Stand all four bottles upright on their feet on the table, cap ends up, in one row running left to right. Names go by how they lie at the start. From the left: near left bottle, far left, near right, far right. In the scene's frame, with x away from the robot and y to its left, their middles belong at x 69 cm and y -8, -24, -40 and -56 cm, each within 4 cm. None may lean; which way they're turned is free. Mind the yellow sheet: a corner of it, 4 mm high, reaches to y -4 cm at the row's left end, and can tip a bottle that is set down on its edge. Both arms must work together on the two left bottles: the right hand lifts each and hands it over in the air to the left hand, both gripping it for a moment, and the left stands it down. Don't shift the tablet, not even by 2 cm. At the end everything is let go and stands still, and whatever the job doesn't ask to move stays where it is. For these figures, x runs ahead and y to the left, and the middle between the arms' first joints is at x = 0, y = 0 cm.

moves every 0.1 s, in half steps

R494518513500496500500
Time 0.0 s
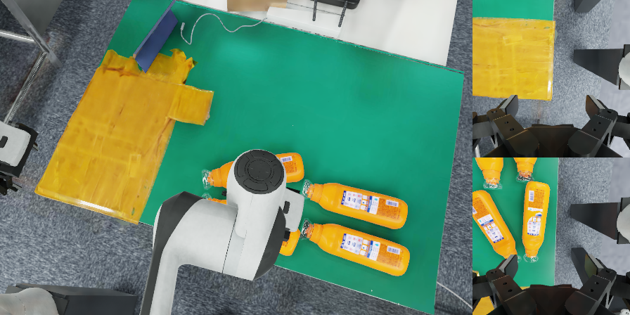C571 R506719289497600497474496404085e480632177 L385717317501600499476499403085e357632202

R487536528500494500500
R481560544500488500500
R474580555500486500500
R469592559498484501500
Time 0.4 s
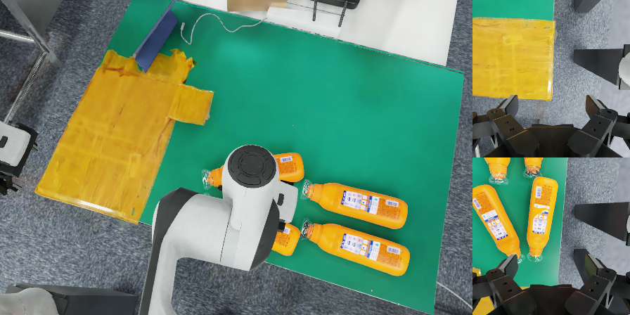C571 R504725294499600499478498403085e482629182 L385717317501600499476499403085e357632202

R476574544498488501500
R474572544498486501500
R476570548499486503500
R472576556501484502500
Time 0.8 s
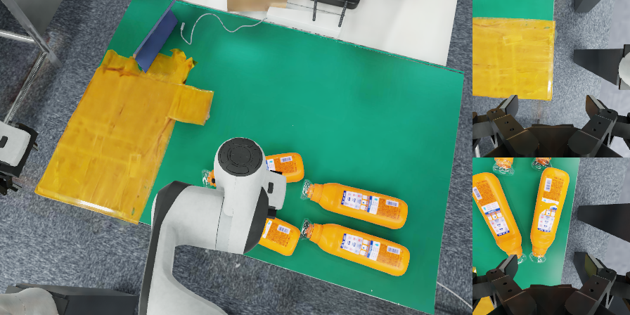C571 R501735301500600498484498401085e484626193 L385717317501600499476499403085e357632202

R476562544499488503500
R473566547499488503494
R474568553499486503494
R470576561499484503500
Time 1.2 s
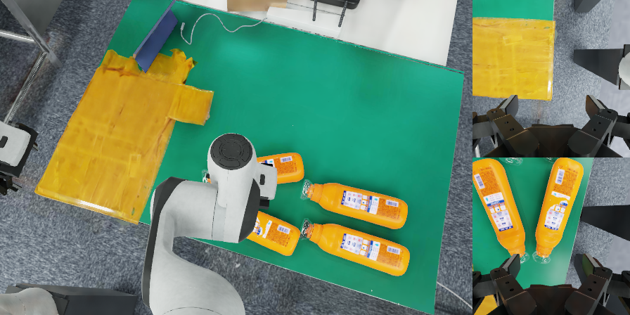C571 R498743307500600499490499401079e486624203 L385717317501600499476499403085e357632202

R477562550499488503500
R475568553497488503500
R475570557499486503500
R473578562499484503500
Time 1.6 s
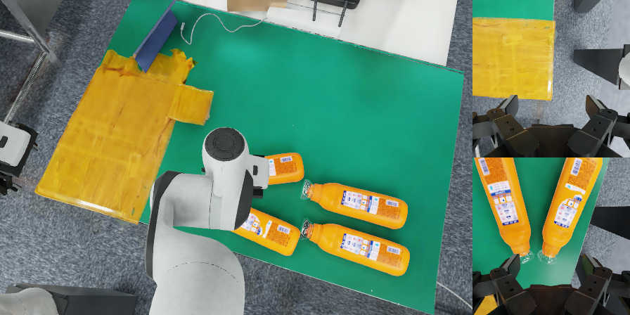C571 R495752314500600499495499400079e487624216 L385717317501600499476499403085e357632202

R477564550499488503500
R475570553499488503500
R477572556499486503500
R473580564500484500500
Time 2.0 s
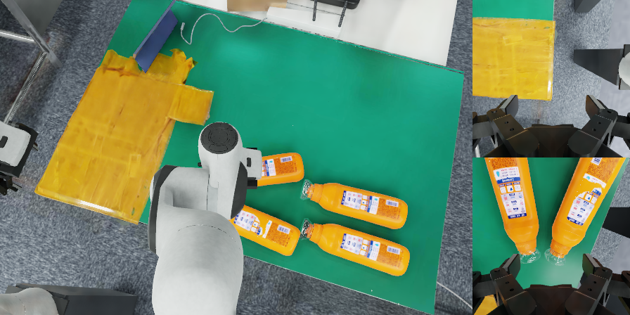C571 R492761320500600500501500400079e488626228 L385717317501600499476499403085e357632202

R479566551498488501500
R479570551498486501500
R483566550499486498500
R484564551499486498500
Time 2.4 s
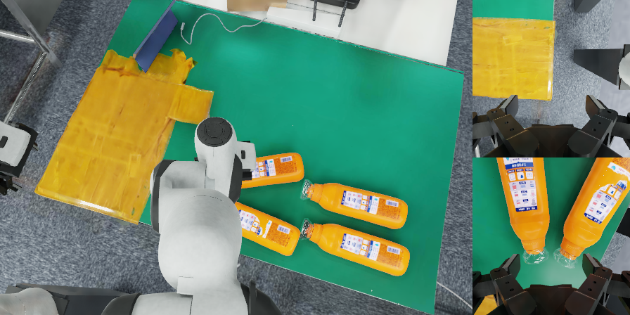C571 R489769327499600500506500400079e489629239 L385717317501600499476499403085e357632202

R484560547499488498500
R486552540500490500500
R490546534500490500495
R491538527500490500495
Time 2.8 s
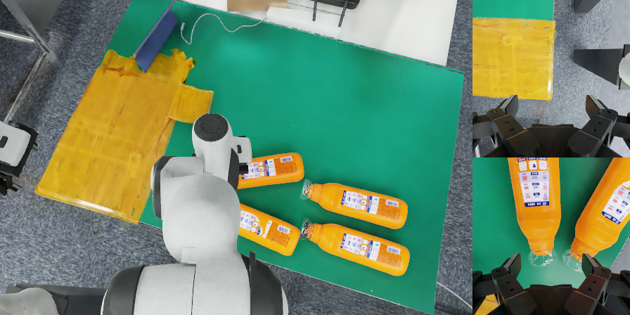C571 R487775331499600500509500400075e489633247 L385717317501600499476499403085e357632202

R492532524499492498500
R493530522501492497500
R493528520501492497500
R492528518502494499500
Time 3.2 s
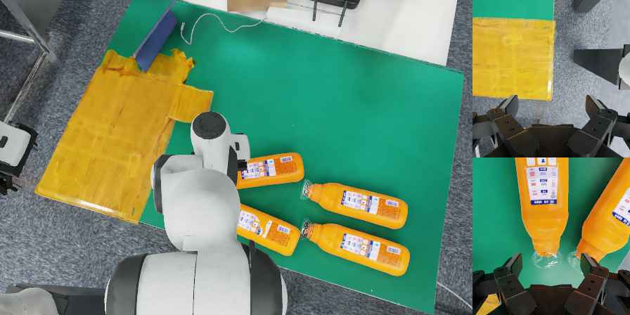C571 R486778334500600500512500401074e489635251 L385717317501600499476499403085e357632202

R494528517
R497524514
R498518511
R499514509
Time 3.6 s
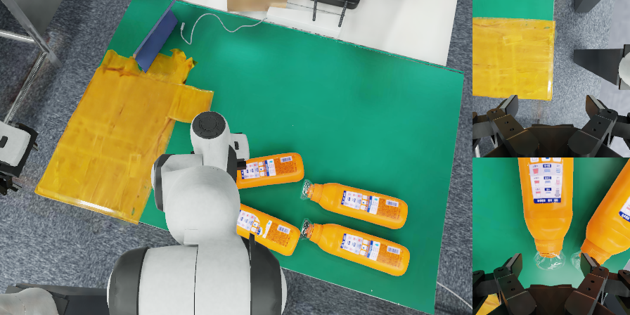C571 R486780335499600500512500401074e489636253 L385717317501600499476499403085e357632202

R498512507
R498510505
R498510505
R499510503
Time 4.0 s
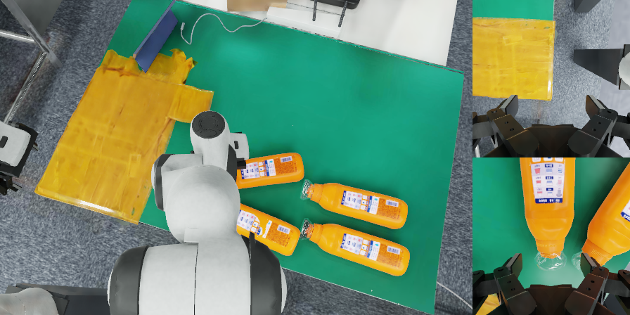C571 R485780335500600500513500401074e489636254 L385717317501600499476499403085e357632202

R499508503
R499506503
hold
hold
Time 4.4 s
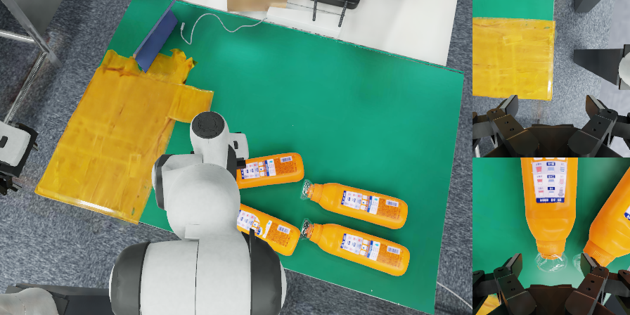C571 R485782336500600500514500401074e489637255 L385717317501600499476499403085e357632202

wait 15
R500516500499498498500
R499536503
R500564504
R498592507
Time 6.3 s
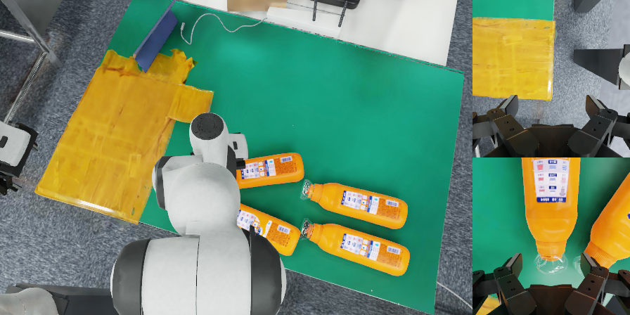C571 R485785336500600500515500401074e489638257 L385717317501600499476499403085e357632202

R498588507
R501590508
R502584512
R503568514
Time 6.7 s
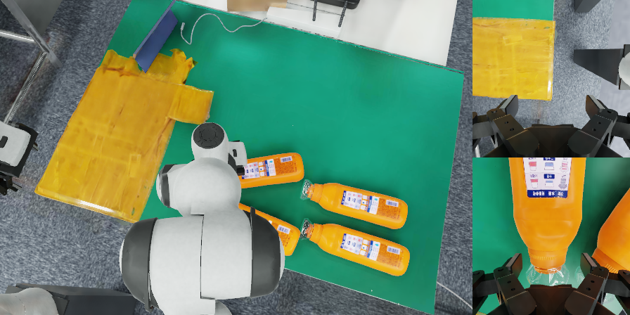C571 R485796335500600500516500401074e490644264 L385717317501600499476499403085e357632202

R503554514
R503536514
R505522513
R505514513
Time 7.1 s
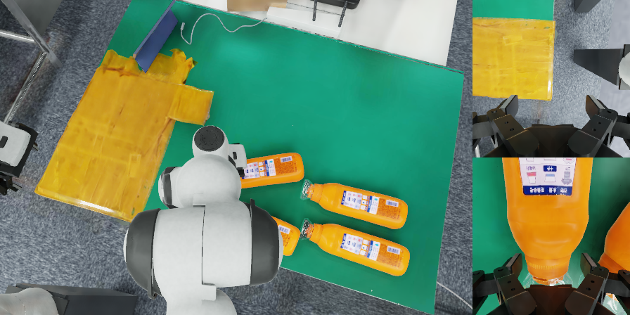C571 R484800335500600499516499401074e490647268 L385717317501600499476499403085e357632202

R505510513
R504510511502502499460
R505512509499502498460
R505512507499502498460
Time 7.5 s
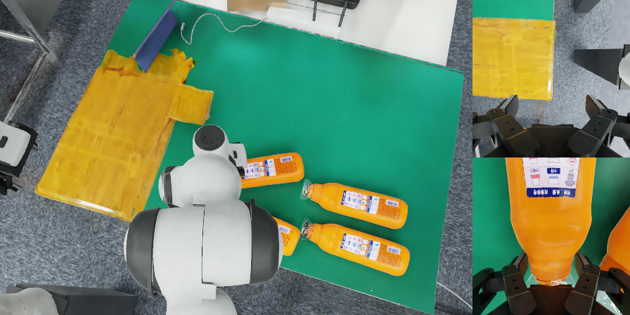C571 R485801336500600500515500401056e490647268 L385717317501600499476499403085e357632202

R502512506500502500460
R501508502500502500460
R501510502500502500460
R501510502500502500460
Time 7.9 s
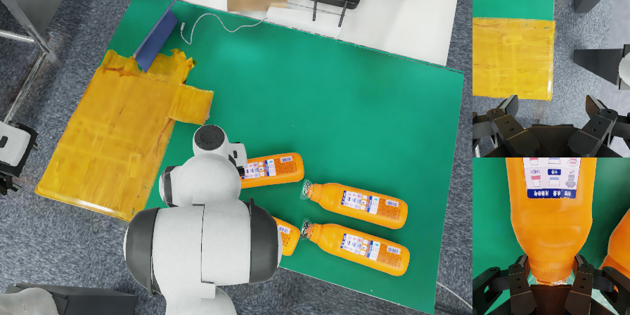C571 R485801336500600500515500401050e489648268 L385717317501600499476499403085e357632202

R501510502500502500460
R501494502
R501478502
R501448502
R500418500
R500398496
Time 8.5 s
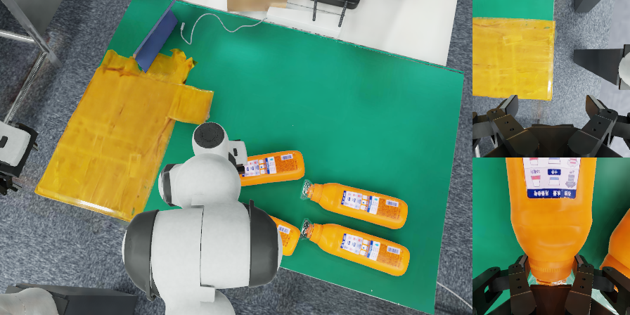C571 R485797338501600501515501401050e489646266 L385717317501600499476499403085e357632202

R502380493498502505490
R503374490495504510490
R505384485494504513490
R513390490494508524490
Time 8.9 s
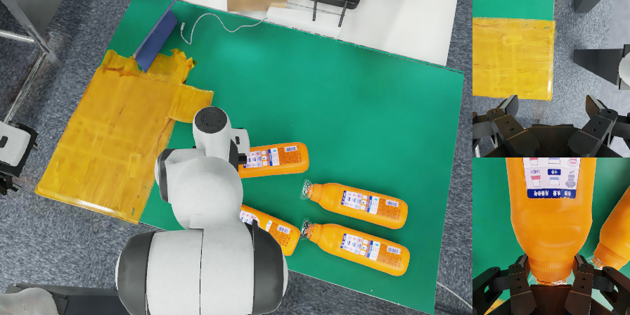C571 R486782340498600501511501401050e490639258 L385717317501600499476499403085e357632202

R519396499495510532490
R516418502495508532490
R520418512497510536490
R516416519498514539490
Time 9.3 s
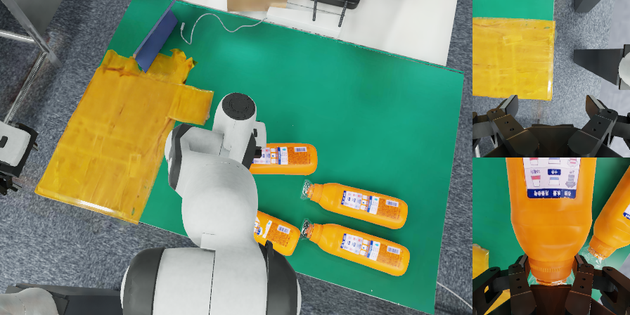C571 R491771342485599500503500400050e494635252 L385717317501600499476499403085e357632202

R503432514498510533490
R505424519501512536490
R504416522503516540490
R506406528505520545490 L516504507499500496500
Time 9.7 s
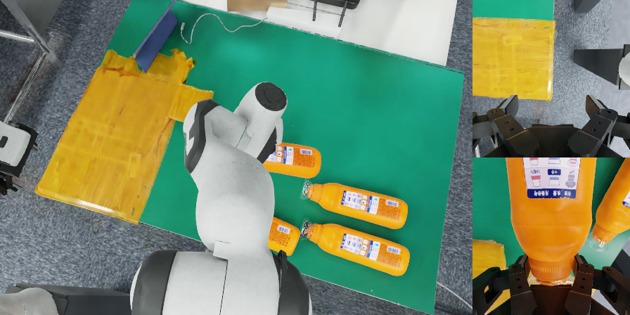C571 R494762346470595502492499400050e497634250 L385717317501600499476499403085e357632203

R512398532507524546490 L528508513499500492500
R512402532509522544490 L555518526496498484500
R509410529512520541490 L578526536493498477500
R501420525510516537490 L585530542492498475500
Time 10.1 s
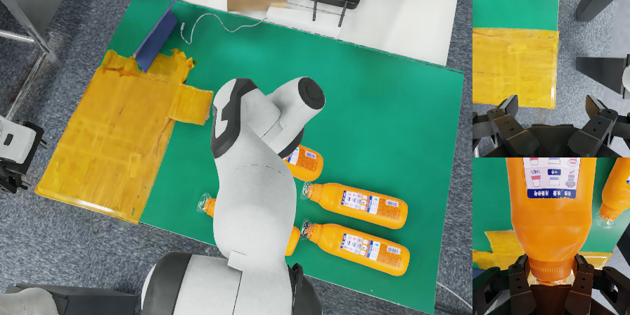C571 R499751351454588510477499403050e500634247 L391718319508600499476501403085e357631205

R498428522512516536490 L590534549490498474500
R498430522513516534490 L591534552490498474500
R500430522515518533490 L595534555491498471500
R502430521517518532490 L595536557491496471500
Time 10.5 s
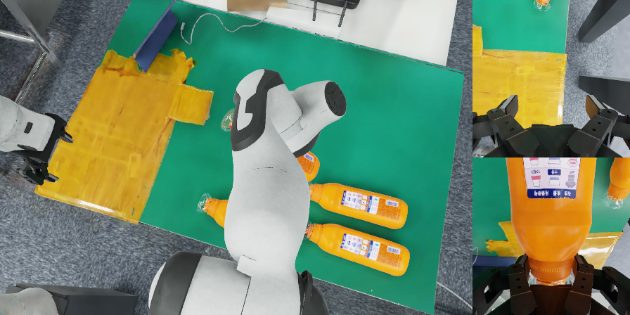C571 R502745356445581519466499406050e502634246 L404722324521598496478501402085e358627216

R502430521517518532490 L595536557491496471500
R502432521518516530490 L595536555491496471500
R502434523520518529490 L595536557491494471500
R504436522520518529490 L595536557494494472500
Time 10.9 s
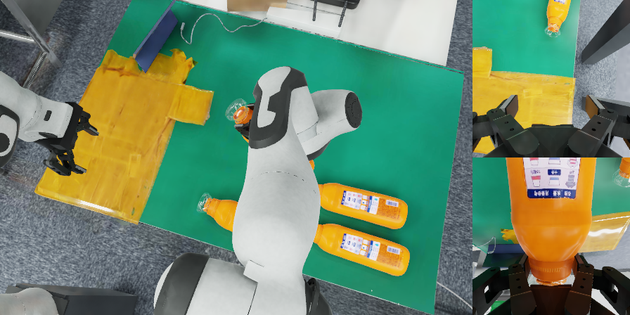C571 R504739359438573530455498411050e503633245 L417726330535594493481500402085e360625228

R504436522522518528490 L593538558494494472500
R506438521522518528490 L593538558494492472500
R506440521524520527490 L593538558495492472500
R506442521525520527490 L594540560496490474500
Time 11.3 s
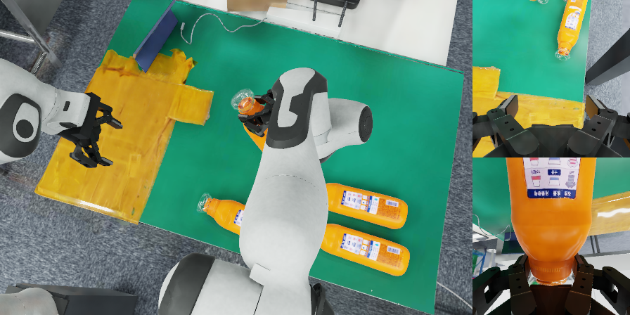C571 R507734364435563542445498417050e505633245 L431729336548587493486500401085e364624239

R507446519525520525490 L594540560496490474500
R507450517527522524490 L594540560496488474500
R507454517526522522490 L593540563498488473500
R508456516528522521490 L593542563499486475500
